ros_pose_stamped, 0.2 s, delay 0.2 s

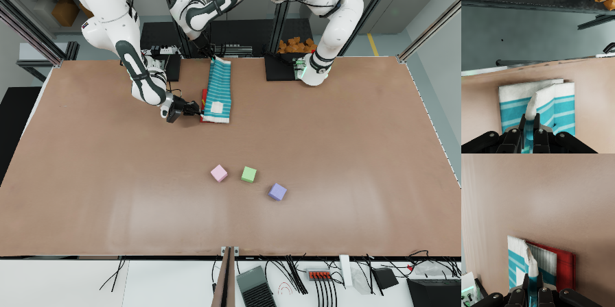R 272 -153 59, 1 79 -61, -1 -61 -79, 12. L -137 -100 59, 2 46 -89, 9 88 46, 12. Camera 824 29 937, -33 -2 -94, 0 100 -2
right_pose: {position: {x: 0.2720, y: -0.1531, z: 0.0590}, orientation: {x: -0.896, y: 0.008, z: -0.004, w: 0.443}}
right_gripper: {position: 0.0117}
left_pose: {position: {x: -0.1371, y: -0.0997, z: 0.0587}, orientation: {x: 0.045, y: 0.970, z: 0.237, w: 0.000}}
left_gripper: {position: 0.0119}

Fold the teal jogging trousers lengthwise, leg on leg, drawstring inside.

right_pose: {position: {x: 0.2730, y: -0.1477, z: 0.0718}, orientation: {x: -0.888, y: -0.006, z: -0.014, w: 0.460}}
right_gripper: {position: 0.0001}
left_pose: {position: {x: -0.1373, y: -0.1149, z: 0.0632}, orientation: {x: 0.028, y: 0.976, z: 0.216, w: 0.001}}
left_gripper: {position: 0.0002}
